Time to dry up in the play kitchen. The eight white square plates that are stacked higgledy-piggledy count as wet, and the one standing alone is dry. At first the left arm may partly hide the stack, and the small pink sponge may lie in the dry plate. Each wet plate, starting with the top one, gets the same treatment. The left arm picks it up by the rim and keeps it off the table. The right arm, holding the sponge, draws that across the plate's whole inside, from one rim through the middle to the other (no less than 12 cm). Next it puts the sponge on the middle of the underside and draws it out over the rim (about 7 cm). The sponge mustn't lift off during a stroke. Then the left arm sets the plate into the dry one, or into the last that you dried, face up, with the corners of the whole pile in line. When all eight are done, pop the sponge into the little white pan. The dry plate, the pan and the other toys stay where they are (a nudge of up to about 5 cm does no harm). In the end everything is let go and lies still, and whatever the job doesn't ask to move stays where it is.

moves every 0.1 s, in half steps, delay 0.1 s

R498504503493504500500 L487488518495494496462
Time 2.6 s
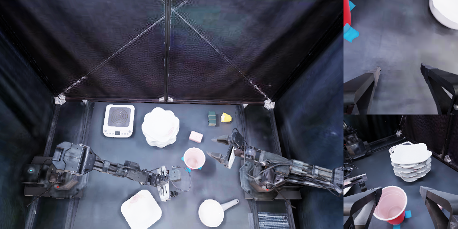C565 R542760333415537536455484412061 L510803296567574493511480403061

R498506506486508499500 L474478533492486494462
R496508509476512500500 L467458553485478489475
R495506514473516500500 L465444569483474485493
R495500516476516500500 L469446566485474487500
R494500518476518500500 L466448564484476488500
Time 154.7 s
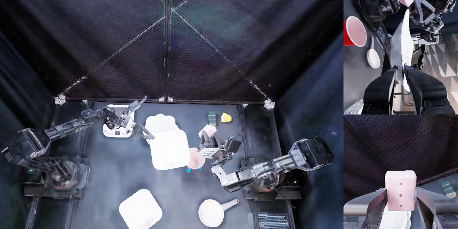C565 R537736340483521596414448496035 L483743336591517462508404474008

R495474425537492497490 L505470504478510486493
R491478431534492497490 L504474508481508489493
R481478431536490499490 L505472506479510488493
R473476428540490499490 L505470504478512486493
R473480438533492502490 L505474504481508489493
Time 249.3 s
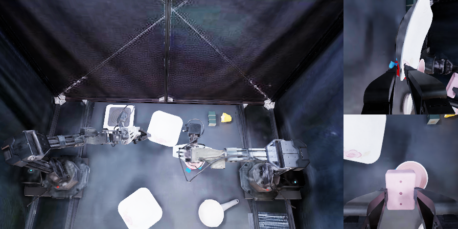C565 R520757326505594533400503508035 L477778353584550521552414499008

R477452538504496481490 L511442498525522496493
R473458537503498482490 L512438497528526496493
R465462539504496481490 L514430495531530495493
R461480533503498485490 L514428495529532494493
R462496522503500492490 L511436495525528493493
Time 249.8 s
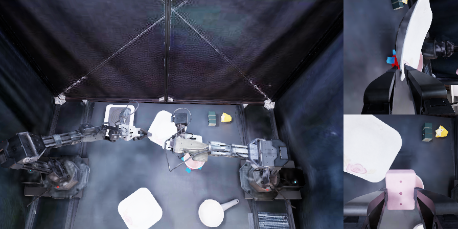C565 R513748334519591536402519504035 L479769351587548513550417474008

R466506513 L507446497519522494493
R471506509 L508452499514516495493
R483502507 L507458500509510494493
R485502507 L506460502507506493493
R485502507 L508462503505506494493
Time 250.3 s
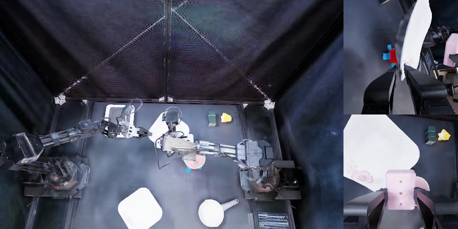C565 R507750336521590537402521504035 L479764350588547504545420460008

R485504507 L505462504505506494493
R486504505 L505464504505508494493
R485502504 L504464505506506495493
R488500503 L506464505505506494493
R492498504 L506468505505502494493
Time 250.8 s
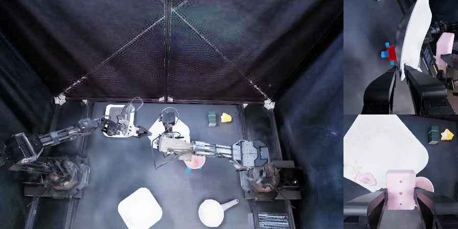C565 R504751336521590537402521504035 L479762349588547500542421456008

R496496505 L505470506503500492493
R499494504 L505472506503500492493
R499494504 L505472506503500492493
R500494503 L506474505504500495493
R500494503 L505478506
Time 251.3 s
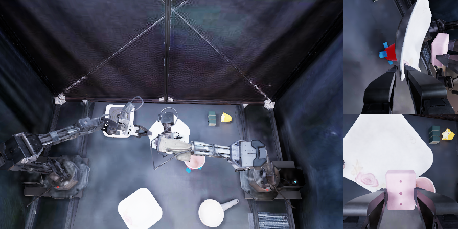C565 R503752336521590537402521504035 L480760349589546499541421455008

R500494503 L503486502
R500496503 L502494501
hold
hold
hold
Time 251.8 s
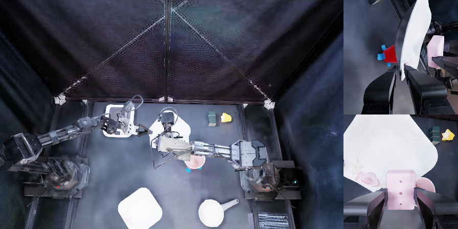C565 R503752336521590537402521504035 L480758350589545500540421454008

hold
R495508496494496505490
R490520490486492509490
R488524486482490514490
R488524486481490516490
R485534469483494513490
R484546454485498507490
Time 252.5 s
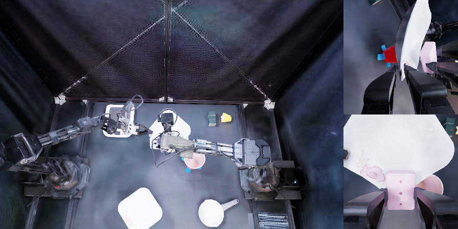C565 R501756335512595529401514497035 L480758350589545500540421454008

R487542461488498506490
R490534476491496509490
R496522499497494510490
R499508519502492514490
R500500537508494513490
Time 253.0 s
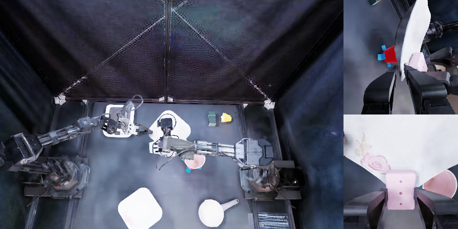C565 R498764331506597524400508494035 L480758350589545500540421454008

R500496554515494511490
R499494563521496508490
R495492568526496509490
R495490568533496509490
R493488567539494511490
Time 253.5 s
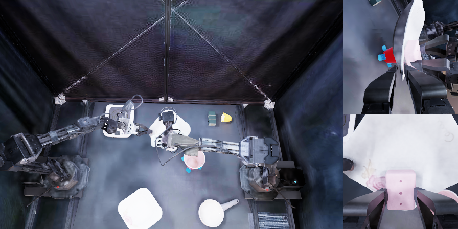C565 R497762343497593537401501490035 L480758350589545500540421454008

R495484561542496511490
R494480555542496511490
R496468549542496511490
R497464545542496511490
R496456546537498510490
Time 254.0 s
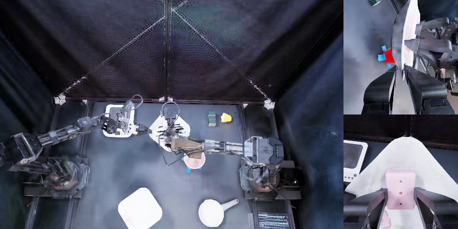C565 R496758356489577563401496488035 L480758350589545501540421454008

R496452549536498509490
R500446554530498507490 L502500494
R503442557525500506490 L502500494
R503438557519500504490 L502500494
R499432556515502503490 L502498494
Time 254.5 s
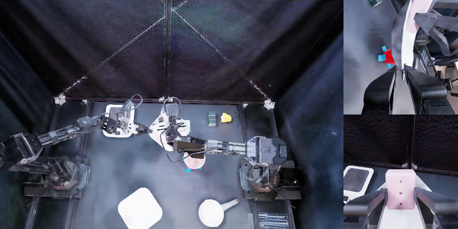C565 R496748366485560578401494485035 L480758351589545501540420455008

R513430557519496511490 L500494490496504495494
R526434559523490519490 L502486484493506493494
R530448551520488517490 L501486486491508491494
R545454540521488518490 L497476480488510486494
R550452519523484519490 L495466479481512479494
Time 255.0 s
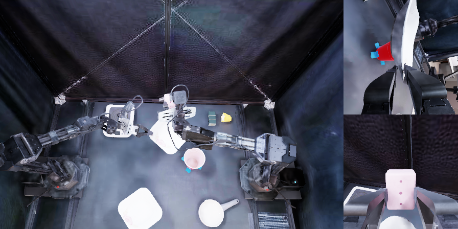C565 R500734377475547585403487479035 L481756347591541494534417456008

R536460504518486516490 L494474488483508483494
R543472489518486513490 L490480493482506484494
R553482474519486514490 L489482492481508486494
R557484470519486514490 L490482490481508486494
R553488457519486511490 L493486493479508488494
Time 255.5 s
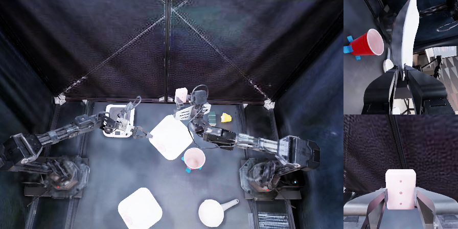C565 R512725377462529588408477468035 L481747340594525479517408464008

R549494446517486510490 L493490493479508488494
R549494436517484510490 L494488495479508488494
R525502452512488504490 L493496503486502492494
R520502448512490504490 L493496503486502492494
R522504439514490505490 L494492501484504491494
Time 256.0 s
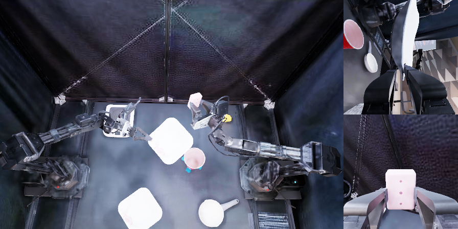C565 R524720368453514587414472458035 L481741335594513469505404473008

R529500427516486509490 L494488495481506489494
R515504449509490504490 L495496504486502492494
R508504444512490504490 L494494501484502491494
R504502434515488506490 L495490496481506489494
R503500418519484509490 L496484492479508485494
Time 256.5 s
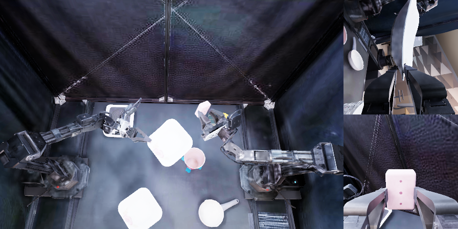C565 R530717356447501585419469450035 L480737332592502462495402482008

R489502413522484511490 L495482486476510482494
R477504412523484512490 L496476482474512481494
R472508423522486511490 L496480482476512485494
R461512427523486509490 L496480482479512485494
R450516426525486510490 L497478483477512484494
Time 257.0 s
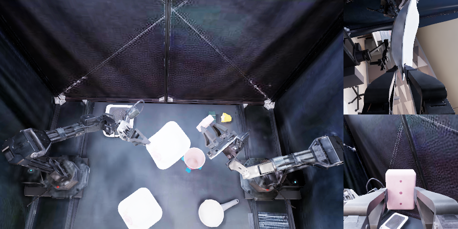C565 R530713339440481578429467438035 L480730326587483453480402498008

R450516429523486509490 L497478483477512484494
R444516427522484506490 L499476484477510484494
R440512426523486509490 L498476486479510482494
R436510424523486509490 L498474486479510482494
R435502426522486511490 L498474486480510483494
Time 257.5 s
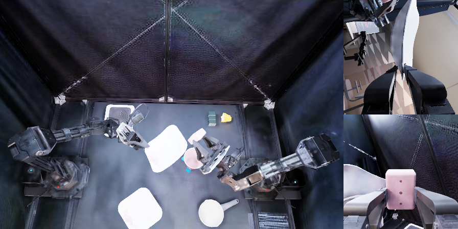C565 R521714326437463568439470427035 L479723320578465448469406516008

R434496425521484512490 L499474487480510483494
R436496429519486511490 L500478490482510484494
R453500446514490508490 L500484497485506489494
R460502453513490507490 L500486500489504492494
R462502457511490505490 L502488504489502492494
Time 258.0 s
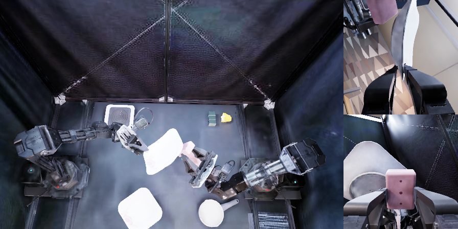C565 R510711314436448557447475419035 L479718315569451446461413529008

R464502461508492506490 L500490503489504492494
R467504466506494505490 L500492503490504493494
R470508470506494502490 L502496504492502497494
R474508474506494502490 L503496507492500497494
R479508475504494501490 L501496506494500498494
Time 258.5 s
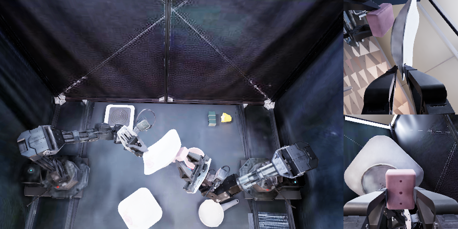C565 R504709309437442551452478415035 L479715313564445447457417535008

R479508478504496501490 L501498506494500498494
R479510478504496501490 L501498508494500498494
R479510478 L503498507494500498494
R483510483 L501500508
R489510487 L501504508
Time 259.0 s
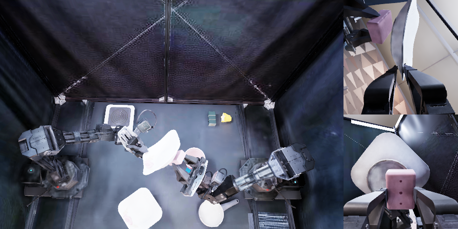C565 R502708306437439549454479414035 L479713312562442447456419538008

R491512489 L502504511
R491512489 L502506514
R491512489 L501504513
R492512487 L502504511
R494510491 L502504511
R496506495 L501504508
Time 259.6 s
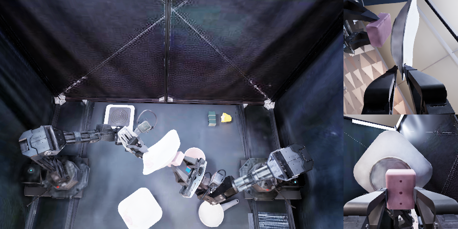C565 R501709305436439548454480413035 L479713313561441447456419539008

R498504499 L499502504
L499502504
L498502506
L499502504
hold
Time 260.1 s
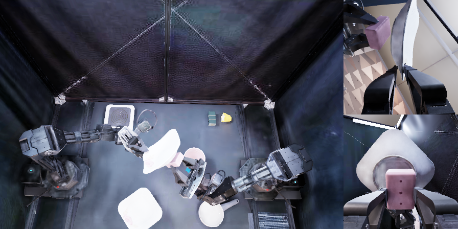C565 R500709305436440548454480413035 L479714313562441448456419539008

hold
hold
R480494498505502504490
R460486498509504504490
R455482504506502499490
R461484519500502493490
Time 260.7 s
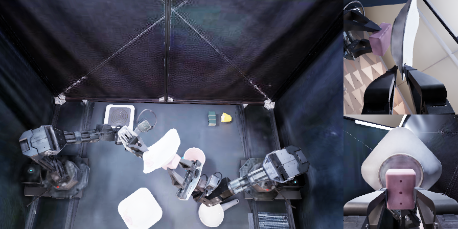C565 R496709303437438546455481413035 L479714313562441448456419539008

R476484520497500488490
R487484515493500483490
R502472511493500485490
R511460508494500491490
R519448501494498491490
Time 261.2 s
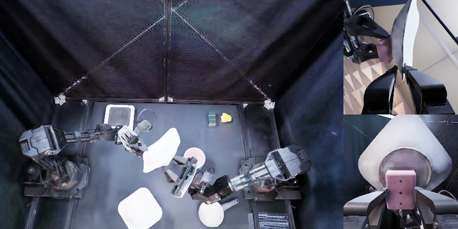C565 R492707305430447547454484413035 L479713314562441449455420539008

R527436500491496489490
R530424500489494485490 L501504496
R532418504487494481490 L501502498
R530414507485494477490 L501502496
R529410511482494477490
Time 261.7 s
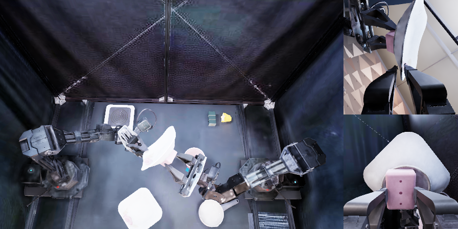C565 R495698304420463548454486412035 L479713314562441449455420539008

R521410518482496477490
R511418525482496477490
R499420529484498481490
R496416536485500489490
R499416539488502496490
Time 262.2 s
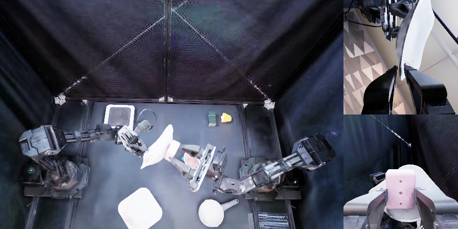C565 R498682306413484547455485412035 L479714314562441449456419539008

R501420533491502499490
R517448515487500488490 L494508488500496510493
R530474497482500477490 L488516476500490517493
R540512479477492474490 L477526461504486525493
R544542467474482474490 L471536452506484529493
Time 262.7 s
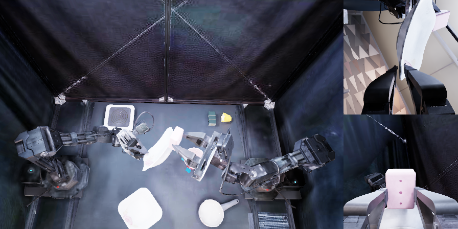C565 R501671309413499549452481414035 L478718311569448450462415537008

R529534477483486483490 L476524468506488519493
R527544480487486488490 L478526469507490517493
R525562476485486487490 L476534468508488520493
R527568473483482485490 L474538461511488523493
R528572471481484486490 L470542456511490523493
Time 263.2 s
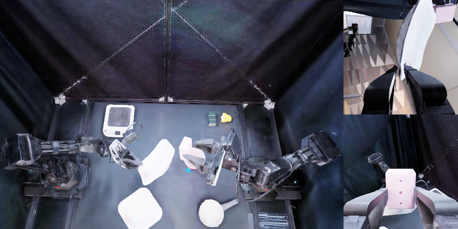C565 R508681304409517539458474413035 L473726303582465455477407529008

R528576471481484486490 L470544456514490522493
R527580470482484484490 L470546456514490522493
R527580470480486483490 L470548456515492523493
R527580470480488483490 L470552456515492523493
R528580468481488481490 L470550456518494523493
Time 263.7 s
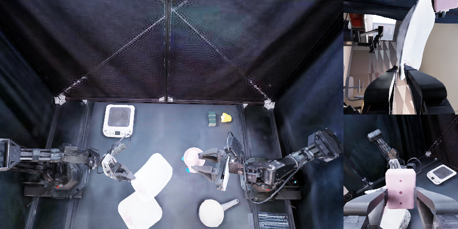C565 R516697299409533525463465414035 L466737293589486458493402518008

R530580470481490481490 L470552456517496525493
R530580470481492479490 L472552457515496523493
R528582471481494479490 L473550458514496525494
R528582471482494477490 L471554454511500525494
R528580471485494477490 L469556450510504527494
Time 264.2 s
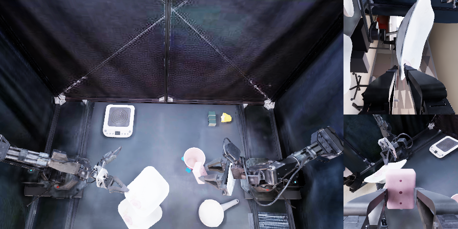C565 R523714293414549514462457418035 L458748284592507460510401505008

R526574474486496478490 L470554453508506526494
R517554480492496484490 L480536466503506520494
R513546482493498485490 L488524476501504513494
R511544485495498486490 L493518485504504508494
R511540485495498486490 L492516484503504507494
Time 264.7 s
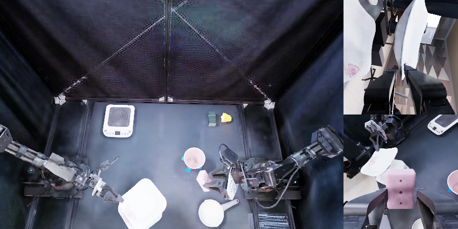C565 R528726289421561507458455421035 L453757277588523458525403501008

R508534489495498489490 L492514484504504505494
R506530492497498490490 L495512486505504504494
R504526491499498492490 L497510488502504504494
R503522492499500492490 L498508489
R505524494500500493490 L498508489503504502494
